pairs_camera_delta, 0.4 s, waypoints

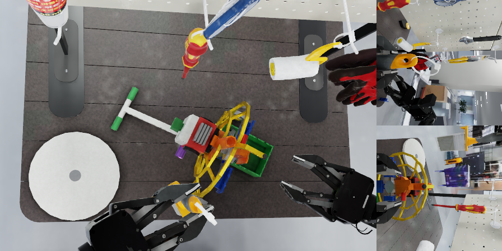R 182 82 670, -89 -41 22, 44 -88 18, 42. L 6 90 456, 81 -44 39, 48 88 -1, 23. Camera 856, 19 -11 -98

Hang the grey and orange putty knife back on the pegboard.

R: position x=-19 y=-5 z=+8 rotation rx=-0.5 ry=+0.3 rz=+0.3 grip=+6 | L: position x=-85 y=-46 z=+16 rotation rx=+3.8 ry=-2.1 rz=-22.5 grip=-23
